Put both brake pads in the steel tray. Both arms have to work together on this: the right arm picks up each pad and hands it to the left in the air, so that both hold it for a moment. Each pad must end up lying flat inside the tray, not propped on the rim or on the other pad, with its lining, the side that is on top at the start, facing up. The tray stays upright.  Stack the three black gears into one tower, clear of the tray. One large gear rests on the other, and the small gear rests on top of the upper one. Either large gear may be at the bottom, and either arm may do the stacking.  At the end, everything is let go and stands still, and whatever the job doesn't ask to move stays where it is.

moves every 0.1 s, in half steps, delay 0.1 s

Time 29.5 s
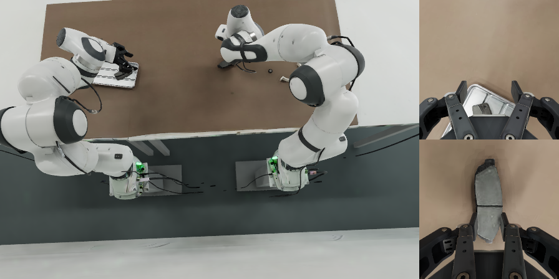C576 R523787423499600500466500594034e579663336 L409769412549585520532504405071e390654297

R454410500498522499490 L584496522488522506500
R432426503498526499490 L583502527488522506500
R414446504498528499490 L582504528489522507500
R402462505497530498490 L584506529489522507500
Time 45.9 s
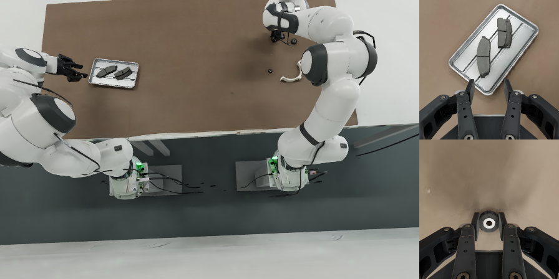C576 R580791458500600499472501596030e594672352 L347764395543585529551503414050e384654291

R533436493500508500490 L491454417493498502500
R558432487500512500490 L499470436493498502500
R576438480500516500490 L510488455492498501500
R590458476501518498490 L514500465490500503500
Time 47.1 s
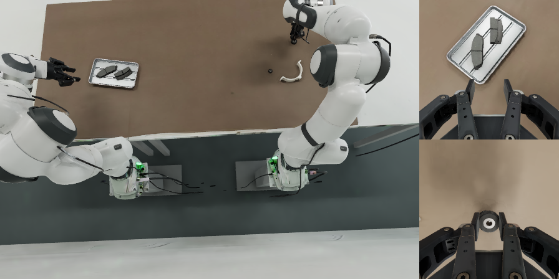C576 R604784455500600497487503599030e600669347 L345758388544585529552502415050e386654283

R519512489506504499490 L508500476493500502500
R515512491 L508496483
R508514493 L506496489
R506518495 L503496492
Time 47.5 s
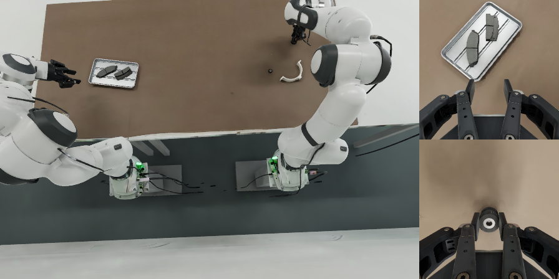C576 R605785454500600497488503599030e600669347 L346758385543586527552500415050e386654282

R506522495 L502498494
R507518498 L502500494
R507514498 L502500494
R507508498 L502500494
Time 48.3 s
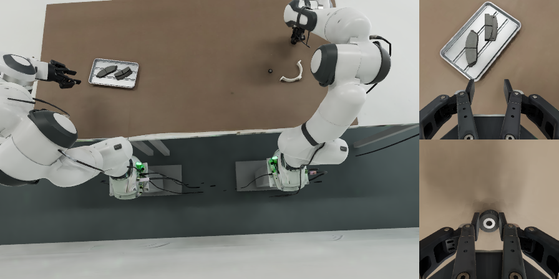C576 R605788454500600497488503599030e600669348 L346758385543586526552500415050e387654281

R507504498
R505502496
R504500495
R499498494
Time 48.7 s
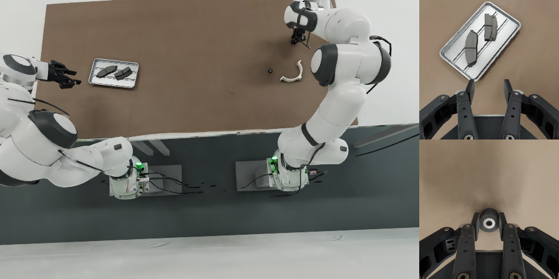C576 R606789454500600499489501599030e601669348 L346758385543586526552500415050e387654281

R499498494
R499498494
R499498494
R499496494
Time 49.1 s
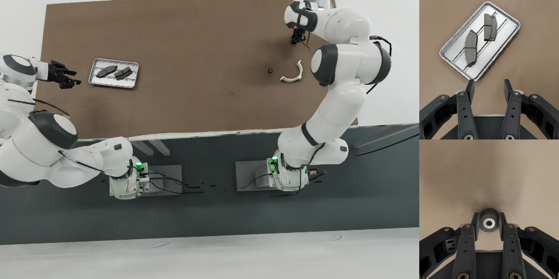C576 R606789454500600500489500599030e601669348 L346758384543586526552500415050e387654281

R499496494
R499498494
R499496494
R499496494
R499496494
R499496494
R499496494
R499496494
R499498494
R498498496
hold
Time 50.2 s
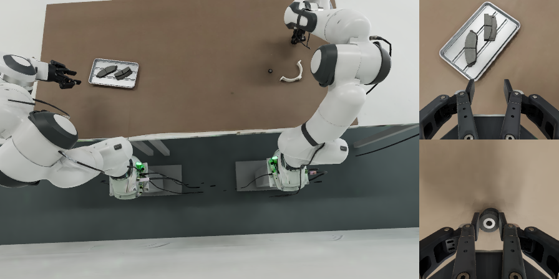C576 R606789454500600499489501599030e600669347 L346758384543586526552500415050e387654281

hold
hold
hold
R499496502500500500540
R499496502500500500540
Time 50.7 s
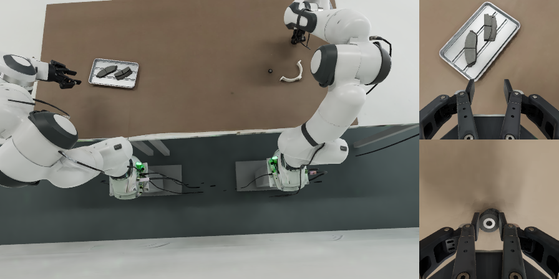C576 R606789453500600499489501599030e600668347 L346758384543586526552500415050e387654281

R500496503500500500540
R502496501500500500540
R495476494499500502533
R488456486499500502520
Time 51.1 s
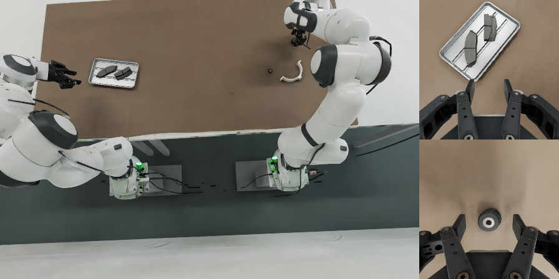C576 R606788454500600500489500599081e600668346 L346758384543586526552500415050e387654281

R471454460497500500506
R453458436
R442468417
R437480408
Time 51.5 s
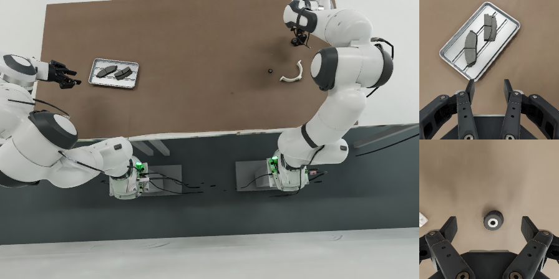C576 R601782449500600500487500599088e598664341 L346758384543586526552500415050e387654281

R435488407
R437494411
R456498436
R457498439
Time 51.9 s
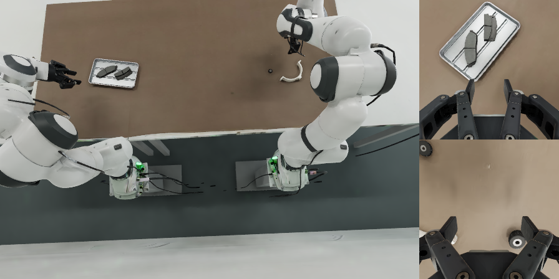C576 R592781436500600498487502599088e595659331 L346758384543586526552500415050e387654281

R453498436
R446496430
R456496446
R453496443
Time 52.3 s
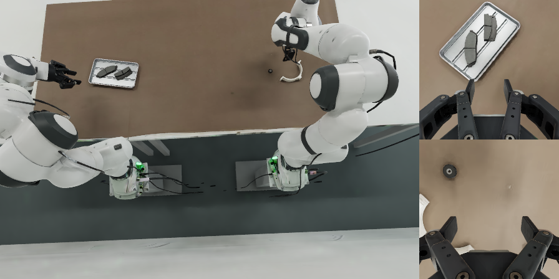C576 R585781426499600498487502599088e593657324 L346758384543586526552500415050e387654281

R451498439
R447502434
R458500447
R465510457
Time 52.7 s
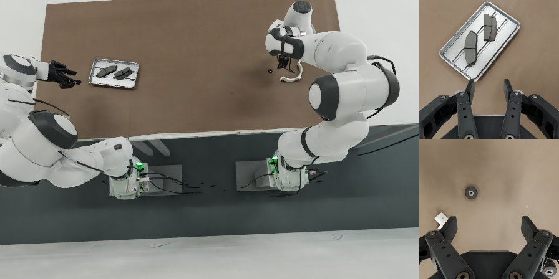C576 R578782417499600498487502599088e591655318 L346758384543586526552500415050e387654281

R472516468
R475522473
R476522479
R479516484
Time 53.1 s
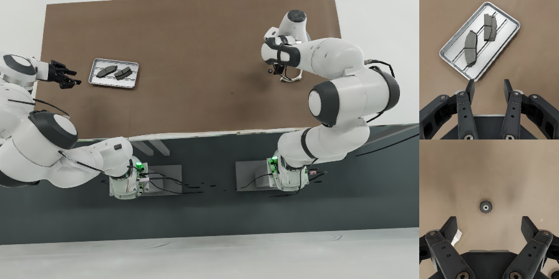C576 R575786412500600498487502599088e590654315 L346758384543586526552500415050e387654281

R485514493
R487512500
R491512505
R491514508
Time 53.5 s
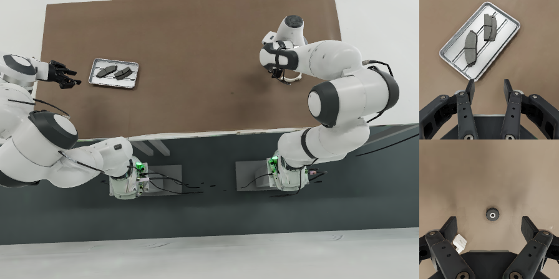C576 R574789410500600499487501599088e590654315 L346758384543586526552500415050e387654281

R491518508
R490518510
R490516513
R490512513
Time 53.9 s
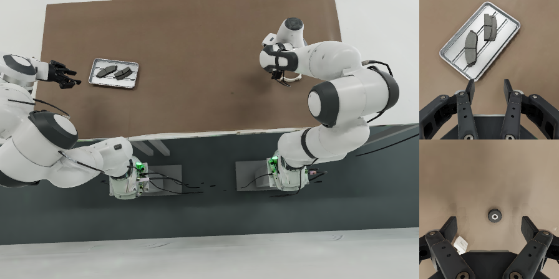C576 R574790409500600499487501599088e590654316 L346758385543586526552500415050e387654281

R489508514
R489506514
R489506514
R489506514
R489506514
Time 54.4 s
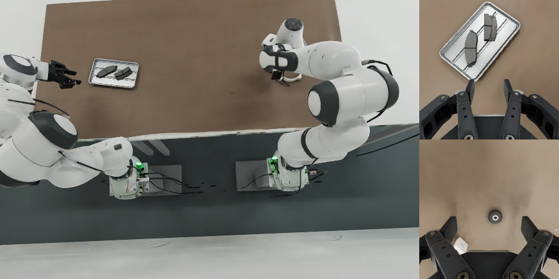C576 R574790409499600499488501599088e590654316 L346758385543586526552500415050e387654281

R492506514
R496504515
R502500514
R506498512
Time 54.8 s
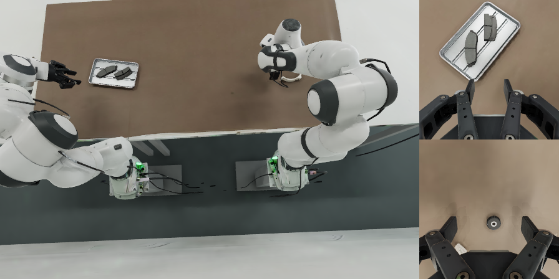C576 R572791410499600499489501599088e589655317 L346758385543586526552500415050e387654281

R508498509
R511498506
R509496505
R509496505
R509496505
R509496505
R509496505
R509496505
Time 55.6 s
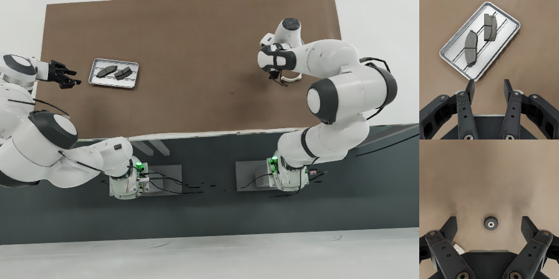C576 R572791411499600499489501599088e590655318 L346758385543586526552500415050e387654281

R506498502
hold
hold
hold
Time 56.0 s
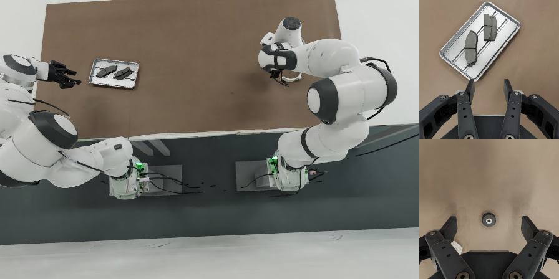C576 R573791411500600500489500599088e590655318 L346758385543586526552500415050e387654281

hold
R500500497500500500460
R500502497500500500460
R500502497500500500460
R500502497500500500460
